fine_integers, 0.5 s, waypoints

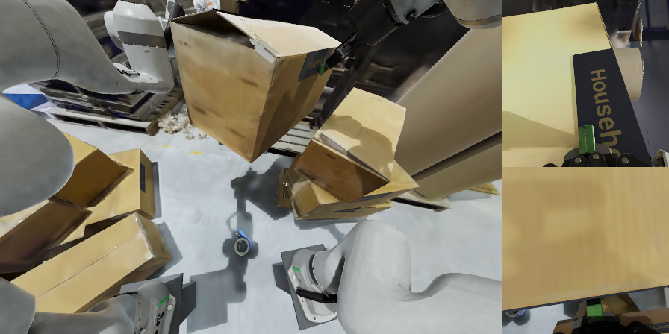R 520 -319 996, 43 27 -86, 67 -73 11, 0. L 718 -71 984, 21 -97 -10, 9 -9 99, 0. Camera 78 -4 1163, 54 -17 -82, -17 -98 9
52015,-31920,99624,-27266,-11095,-8002,0,71758,-7088,98424,16587,2318,1063,33

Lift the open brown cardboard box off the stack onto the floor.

52862,-26993,92624,-27343,-10948,-8087,4,71280,-3962,92424,17257,2410,448,4
